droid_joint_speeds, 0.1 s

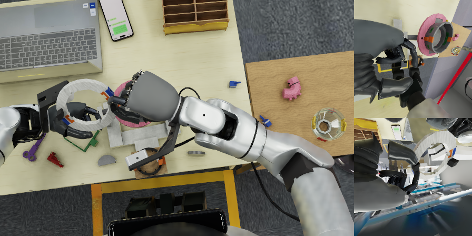R joints -43 -14 58 -102 49 5 1, 346 64 403, 28 83 -49, 57 27 78, 10, tips 64 101 104, 64 117 141, 46 91 76, 21 106 83, 1 113 79. L joints -47 27 -67 -57 48 -54 -2, 337 135 239, -73 -68 6, -51 60 62, 27, tips 59 -108 100, 56 -135 124, 32 -104 59, 13 -114 66, -8 -116 61. Camera 140 -43 1233, 20 -2 -98, -12 -99 0

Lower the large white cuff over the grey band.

[0.45, -0.04, -0.30, 0.09, -0.55, 0.12, 0.42, 1.00, 0.000, 0.000, 0.000, 0.000, 0.000, 0.000, 0.000, 0.000, 0.000, 0.000, 0.000, 0.000, 0.000, 0.000, 0.000, 0.00, -0.04, -0.01, 0.06, -0.03, -0.01, -0.01, 0.71, 0.000, 0.000, 0.000, 0.000, 0.000, 0.000, 0.000, 0.000, 0.000, 0.000, 0.000, 0.000, 0.000, 0.000, 0.000]
